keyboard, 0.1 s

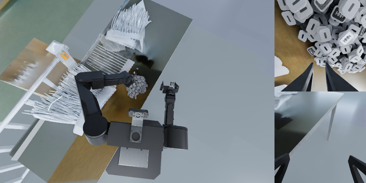R 279 1139 424, 9 36 93, 100 0 -10, 99. L -73 1184 414, 1 99 -12, 71 -9 -70, 20. Camera 1212, 1 96 29, 100 -1 0

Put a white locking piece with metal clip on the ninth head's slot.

L> r1
